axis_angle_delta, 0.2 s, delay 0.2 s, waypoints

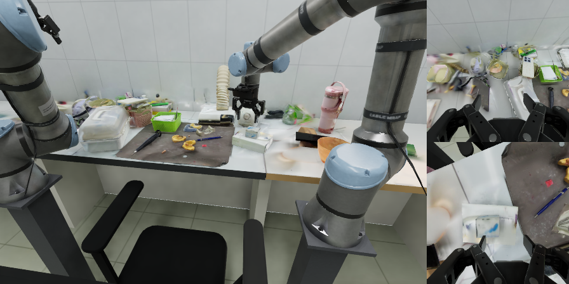R 447 -252 105, 0 0 -100, 33 94 0, 78. L 374 556 423, 50 2 -87, -2 -100 -3, 88. Camera -445 -232 484, 86 13 -49, 15 -99 0

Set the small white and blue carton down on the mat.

right position: -1.9 -2.4 0.0; rotation: -0.11 0.02 0.99 0.4; gripper: 7.8
